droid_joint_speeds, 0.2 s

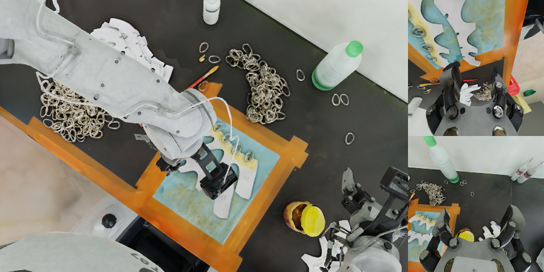R joints -89 -74 90 -128 -74 0 64, 455 -231 211, 80 15 -57, 18 -98 0, 120. L joints 5 -55 18 -109 20 -22 -66, 264 104 92, -16 -4 -99, -97 17 15, 62. Camera 237 13 927, 12 10 -99, 62 -78 0

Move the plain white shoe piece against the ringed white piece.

[0.00, 0.00, 0.00, 0.00, 0.00, 0.00, 0.00, 0.00, -0.10, 0.23, -0.14, -0.27, -0.16, -0.02, -0.19, 0.48]
